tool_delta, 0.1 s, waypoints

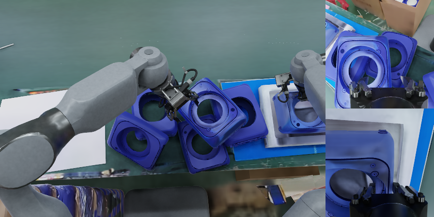R 575 992 385, 42 91 1, -6 1 100, 34. L 90 847 264, 42 90 -14, -74 25 -62, 74. Camera 1045, 0 95 32, 100 0 0

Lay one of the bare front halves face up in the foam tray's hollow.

R502500506500500500466 L501500501500500500499
